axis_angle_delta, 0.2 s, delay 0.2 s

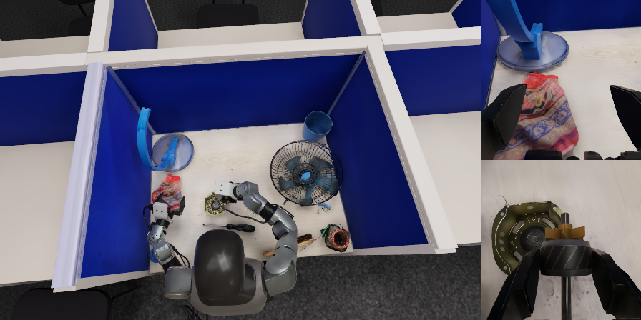R 300 30 61, 12 61 -78, 98 -18 1, 44. L 290 223 96, 93 -22 -29, -22 -97 3, 82. Camera 55 -37 1101, 35 -1 -94, -4 -100 0

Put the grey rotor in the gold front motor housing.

right position: -1.8 2.1 0.4; rotation: 0.37 0.11 0.92 3.5; gripper: 0.0
left position: 0.0 0.0 0.0; gripper: 8.2
